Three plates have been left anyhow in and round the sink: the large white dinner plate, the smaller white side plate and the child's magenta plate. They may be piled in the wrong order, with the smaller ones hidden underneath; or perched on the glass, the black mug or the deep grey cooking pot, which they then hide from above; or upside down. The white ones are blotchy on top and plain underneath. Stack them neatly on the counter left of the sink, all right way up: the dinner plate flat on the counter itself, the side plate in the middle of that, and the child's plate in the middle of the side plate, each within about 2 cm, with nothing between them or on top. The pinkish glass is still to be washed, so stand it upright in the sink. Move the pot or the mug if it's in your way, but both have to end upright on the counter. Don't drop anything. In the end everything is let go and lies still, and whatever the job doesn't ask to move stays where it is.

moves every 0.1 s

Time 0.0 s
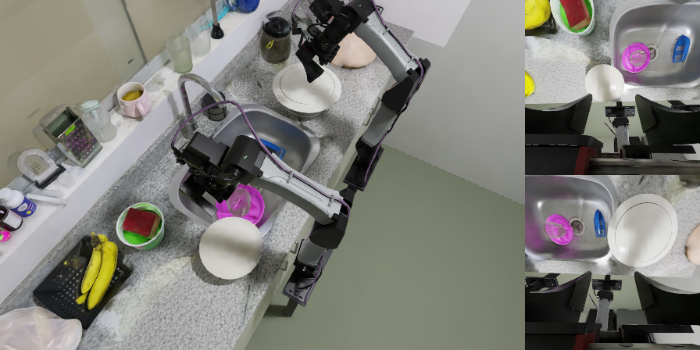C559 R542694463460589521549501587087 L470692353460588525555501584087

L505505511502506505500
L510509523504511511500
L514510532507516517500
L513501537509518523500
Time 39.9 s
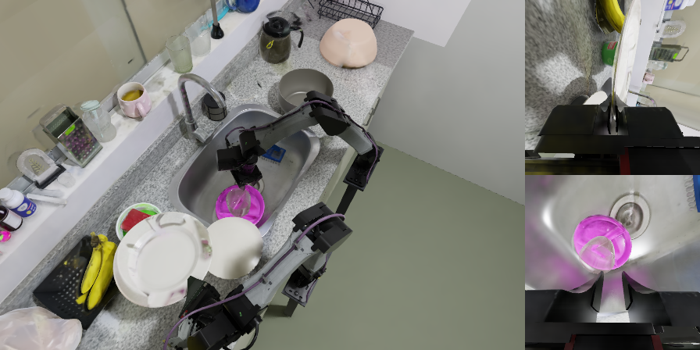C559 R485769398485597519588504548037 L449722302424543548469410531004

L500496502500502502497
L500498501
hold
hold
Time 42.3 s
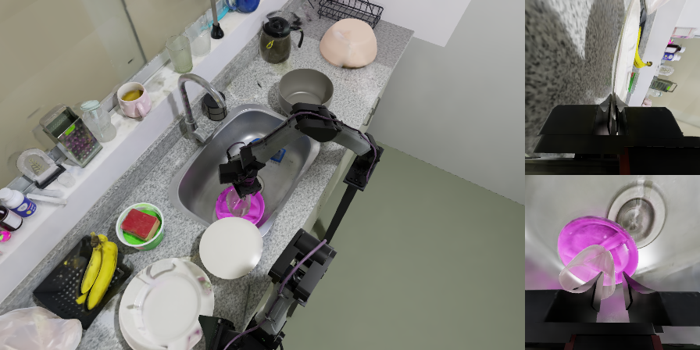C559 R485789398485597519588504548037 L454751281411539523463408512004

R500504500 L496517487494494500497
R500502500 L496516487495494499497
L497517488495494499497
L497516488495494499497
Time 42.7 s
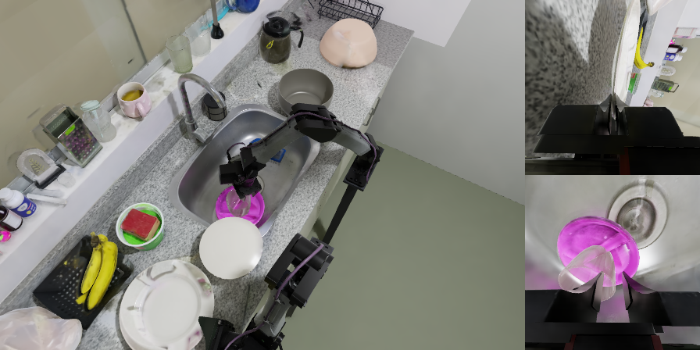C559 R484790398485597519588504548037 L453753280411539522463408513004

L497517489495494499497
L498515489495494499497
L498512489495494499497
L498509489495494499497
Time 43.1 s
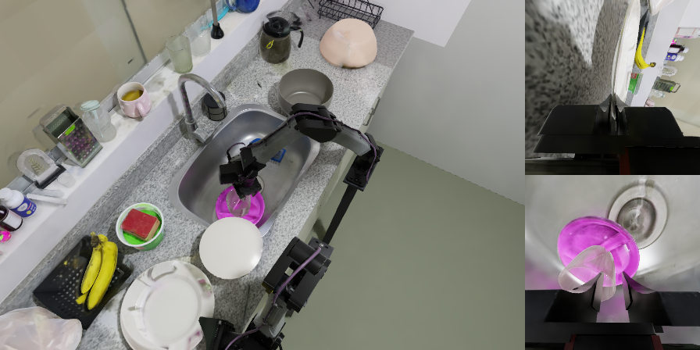C559 R484790398485597519588504548037 L453755280411539522463408513004

L497509489495494499497
L498509489496494498497
L498509489496494498497
L498508490496495498497
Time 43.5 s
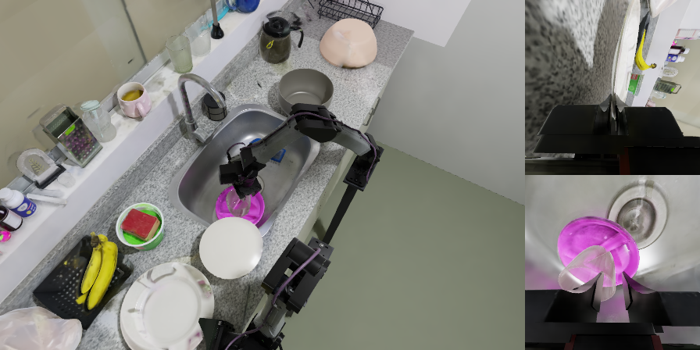C559 R484790398485597519588504548037 L453756279410540520463408514004

L498506491497496499497
L498502493497497500497
L498500495
L499500497
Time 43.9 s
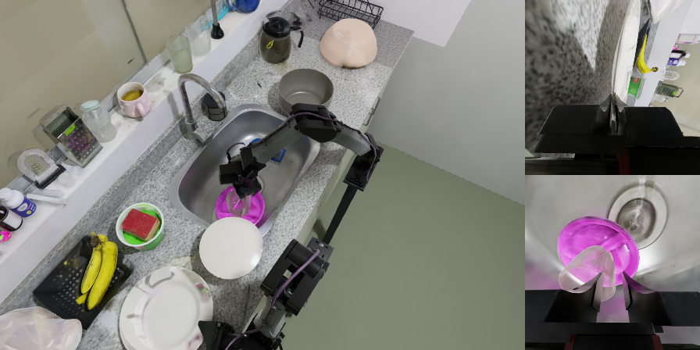C559 R484790398485597519588504548037 L453757278410540517462409515004

hold
hold
hold
hold
R501500501500499500463 L501503501
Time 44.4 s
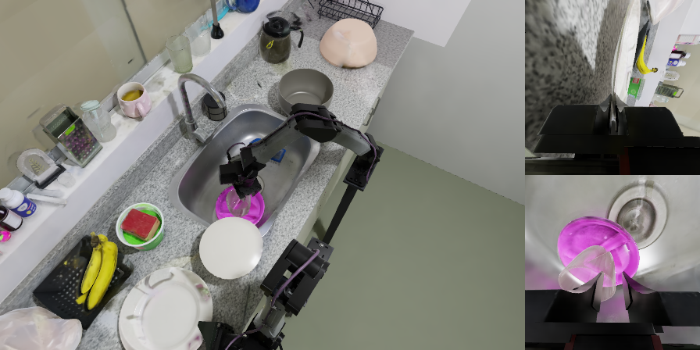C559 R484790398485597519588504548028 L453757277410540516462409515004

R500500501500499500463 L501505501
R500500500500499500482 L501507500
R499499499499500501495 L501509501
R499499499499500501495 L501508501
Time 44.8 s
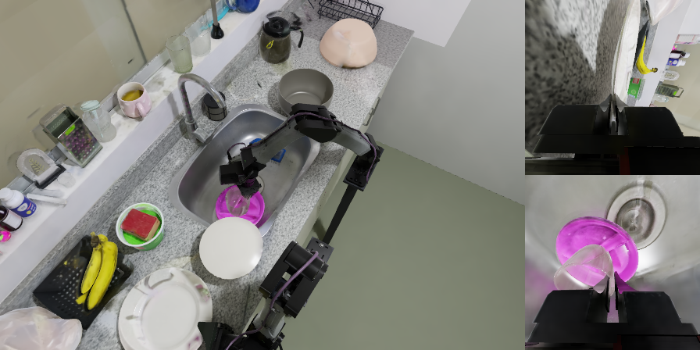C559 R485790398485597520588504548006 L452758277409539516463408515004

R499499500499499500495 L502507501
L502506502
L502506502
R499489500 L501507502501500498517
R499480500 L500508502501500498517
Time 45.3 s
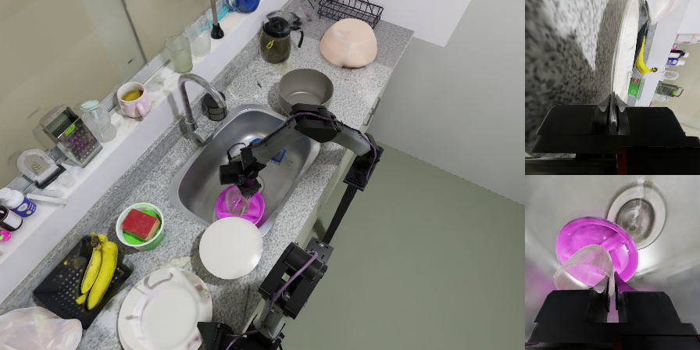C559 R485790398485597520588504548006 L452757277409538516464408516013

R499465501499500501495 L500508502501500497514
R500451503499501501495 L501510503502499496500
R499449502 L501510503502499496500
R492446512496507506495 L501510502502499496500
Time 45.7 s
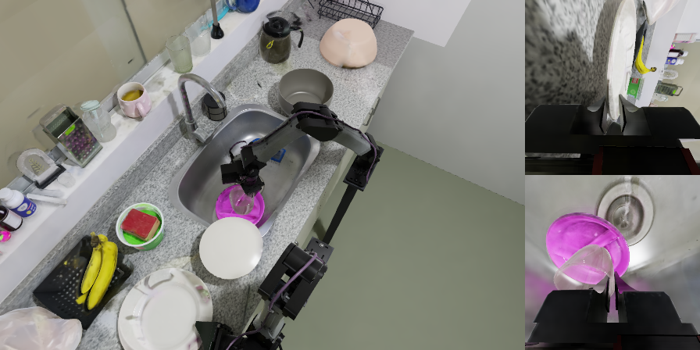C559 R489788399491597521588498548006 L452757277409537516465408516021

R486447523494512511495 L502510503502499496500
R483450535493517512495 L502510503502499495500
R484455542493520510495 L502509502501499496500
R481462541493521509495 L502509502501499496500
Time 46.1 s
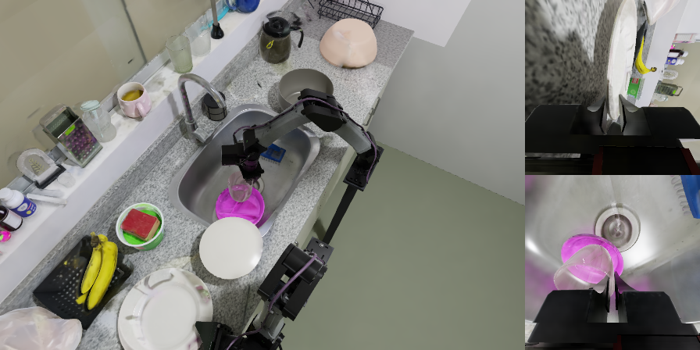C559 R488781411490598519594503535006 L452758277409537517465408516021

R483466537493521506495 L503509502501499496500
R483469536494522505495 L502508501501499496500
R481471536496522505495 L502507501501499496500
R480478537498524505495 L502506501501499497500
